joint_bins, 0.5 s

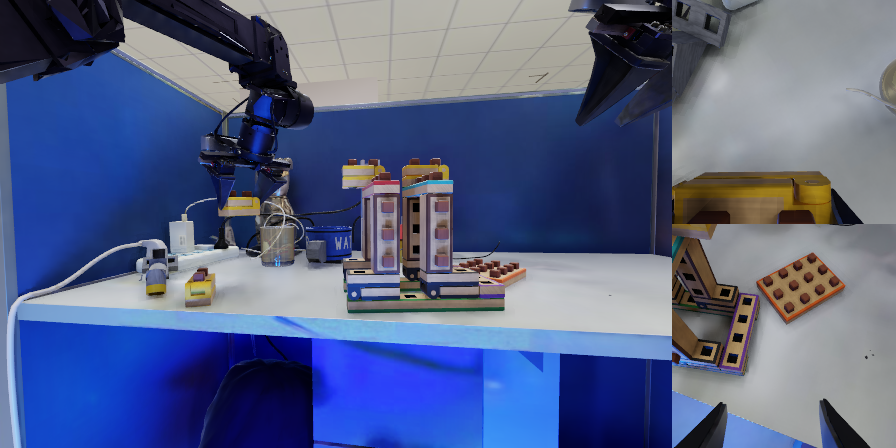R joints -4 40 45 -43 -11 -10, 252 -287 214, 76 14 -64, 19 -98 0, 45. L joints -29 142 148 -87 -30 -78, 485 150 140, 33 38 -86, 79 -62 2, 63. Camera -54 -23 124, 100 1 -4, 1 -100 -1

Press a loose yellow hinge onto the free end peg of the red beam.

128 128 128 128 128 128 131 98 120 153 109 133 152 144
